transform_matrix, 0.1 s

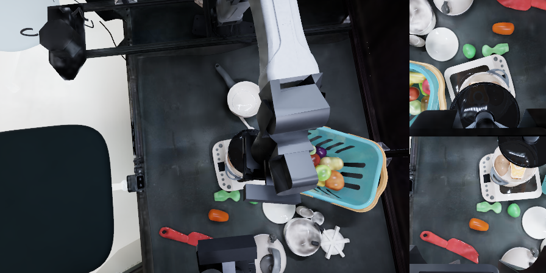R -104 -177 179, 2 44 -90, 100 -3 1, 56. L 3 47 172, -6 -32 -95, -98 20 0, 25. Camera -119 31 704, 1 11 -99, 99 -14 0
right matrix: 0.025 0.999 0.024 -0.104 0.897 -0.033 0.441 -0.177 0.442 0.010 -0.897 0.179; gripper: 0.056
left matrix: -0.192 -0.979 -0.065 0.003 -0.927 0.203 -0.317 0.047 0.323 -0.001 -0.946 0.172; gripper: 0.025

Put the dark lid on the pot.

right gripper: 0.055
left matrix: -0.189 -0.980 -0.068 0.002 -0.930 0.200 -0.309 0.048 0.317 0.004 -0.949 0.169; gripper: 0.020
